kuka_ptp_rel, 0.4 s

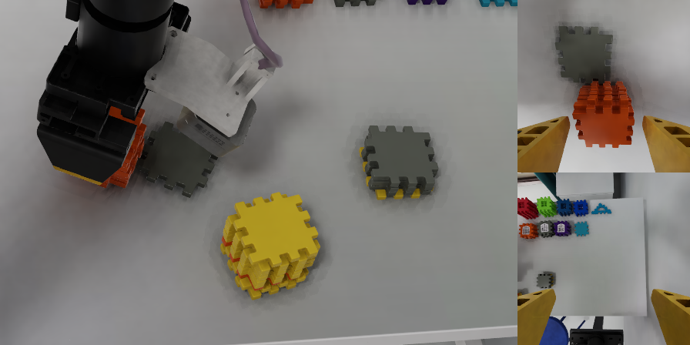R joints -12 77 98 -84 -6 -10, 276 -352 301, 46 1 -89, 0 -100 -2, 94. L joints -38 102 69 -56 0 77, 252 118 48, 2 0 -100, -91 42 -2, 70. Camera -247 215 721, 54 -24 -81, -15 -97 19

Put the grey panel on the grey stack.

L: PTP_REL {A1 -1.36, A2 -0.22, A3 5.63, A4 -5.59, A5 -0.04, A6 -1.09}
L: GRIP(84.1)
